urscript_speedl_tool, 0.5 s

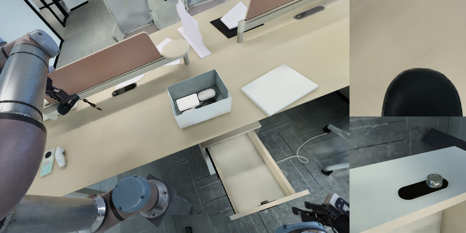R 284 780 28, -56 75 36, -83 -50 -23, 69. L -618 436 439, 0 100 0, -92 1 38, 61. Camera 1012, -21 82 53, 97 25 0

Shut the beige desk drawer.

speedl(in_tool([0.000, -0.001, -0.001, 0.00, 0.00, 0.00]), a=5) # right
rq_move(53) # right
speedl(in_tool([0.010, -0.013, -0.037, 0.00, 0.00, 0.08]), a=5) # left
rq_move(195) # left
